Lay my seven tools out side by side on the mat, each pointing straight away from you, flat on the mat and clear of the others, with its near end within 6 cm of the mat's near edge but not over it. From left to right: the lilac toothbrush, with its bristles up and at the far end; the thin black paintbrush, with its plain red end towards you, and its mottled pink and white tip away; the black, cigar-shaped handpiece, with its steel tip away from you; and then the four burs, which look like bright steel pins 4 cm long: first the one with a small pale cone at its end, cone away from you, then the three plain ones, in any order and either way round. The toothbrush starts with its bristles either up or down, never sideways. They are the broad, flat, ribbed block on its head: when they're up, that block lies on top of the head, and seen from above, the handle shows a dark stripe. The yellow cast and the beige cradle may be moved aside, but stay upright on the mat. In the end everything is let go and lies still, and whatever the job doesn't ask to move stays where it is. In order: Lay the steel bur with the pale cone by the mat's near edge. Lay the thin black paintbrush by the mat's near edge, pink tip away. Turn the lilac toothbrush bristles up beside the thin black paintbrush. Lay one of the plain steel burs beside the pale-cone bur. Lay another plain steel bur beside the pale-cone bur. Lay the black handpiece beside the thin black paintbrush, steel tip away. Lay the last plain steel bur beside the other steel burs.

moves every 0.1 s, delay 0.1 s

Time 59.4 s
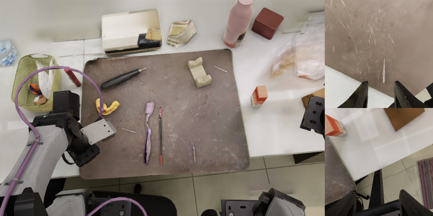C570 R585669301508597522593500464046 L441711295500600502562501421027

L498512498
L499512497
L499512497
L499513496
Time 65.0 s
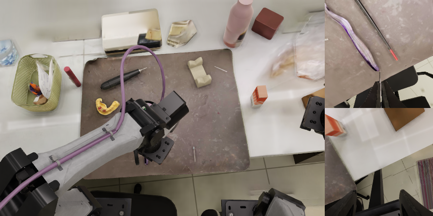C570 R585669301508597522593500464046 L492700293499600499587501451001

L584504503501458499500
L574520502501462500500
L562535501500466501500
L534548501499475503500
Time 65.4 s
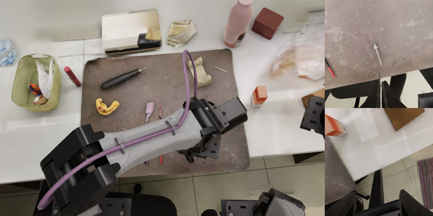C570 R585669301508597522593500464046 L520701293502600501599498483001

L515551502500484502500
L504540504501490500500
L500533504501495500500
L498527504501497500500
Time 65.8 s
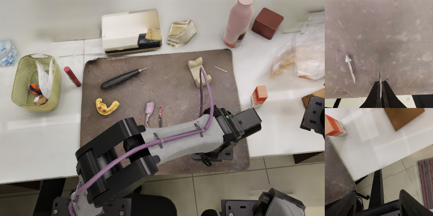C570 R585669301508597522593500464046 L527713292500600500600500499001

L497524503
L495520501
L494516501
L493515500500499503500
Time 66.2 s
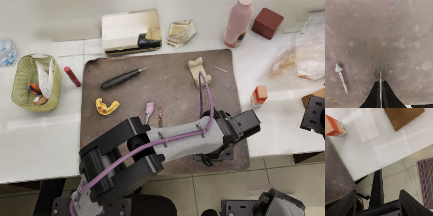C570 R585669301508597522593500464046 L528716293503600501600497500001

L491515500499499504500
L491515499499499504500
L490515500499499504500
L491514499499500504500
L491514500499499504500
L491514499499500504500
L491514499499500504500
L491513499499500504500
L491513500499499504500
L491514500499499504500
L491514500499500504500
L491513499499500504500
L491513499499500504500
L491513499499500504500
L491513500499500504500
L491513500499500504500
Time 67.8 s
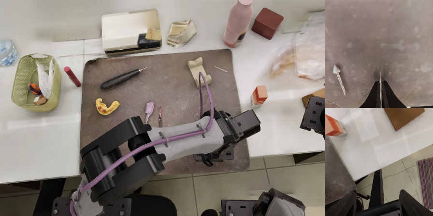C570 R585669301508597522593500464046 L529717293503600501600497500001

L492512499500500503500
L493510500
L493509500
L494508501
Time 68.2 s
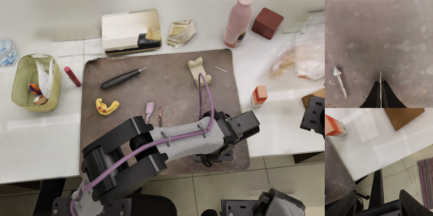C570 R585669301508597522593500464046 L528718293502600501600498500001

L494508501
L494507500
L494504500
L495500501
L494500501500500502515
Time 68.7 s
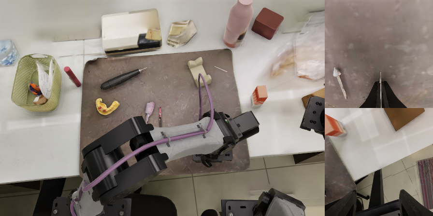C570 R585669301508597522593500464046 L528718293502600501600498500001

L495500501500500502515
L495500500500500502509
L495500501
L495500501
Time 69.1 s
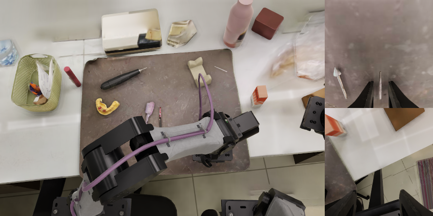C570 R585669301508597522593500464046 L528718293502600501600498500015

L495500501
L495493501
L495487501
L493468502500498502510
L494450504501497501510
L475444512502484499506
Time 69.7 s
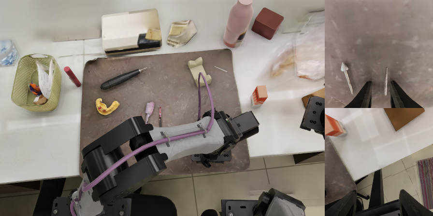C570 R585669301508597522593500464046 L526716292499600499600501501022

L453448519502471499500
L429467523500459501500
L418486523498453503500
L419497520498451503500
